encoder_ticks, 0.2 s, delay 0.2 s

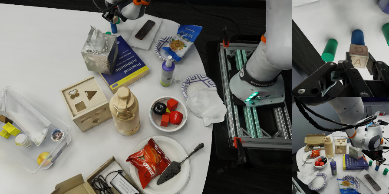R joints -24 32 -4 -114 -18 161 21, 598 -325 97, 18 -26 -95, 55 82 -12, 30. Camera 398 478 848, 2 -45 -89, -100 -5 0
1776,2408,2004,755,1845,3883,2282,30

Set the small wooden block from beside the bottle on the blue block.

1776,2413,2005,761,1842,3894,2277,0
